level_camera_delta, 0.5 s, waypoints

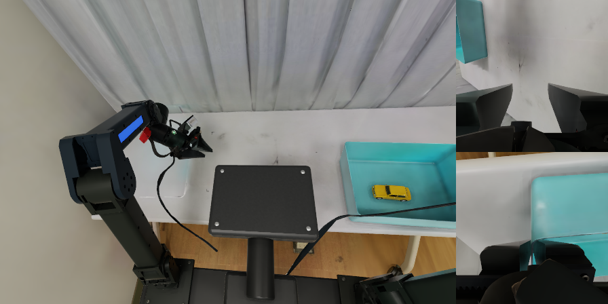R 616 697 192, -1 79 62, -99 -10 11, 2. L -150 600 365, 70 71 -7, -71 71 4, 41. Camera 778, -11 85 52, 99 13 0

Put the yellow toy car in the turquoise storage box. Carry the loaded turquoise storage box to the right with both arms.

R498495497500499501540 L500500500500500500499
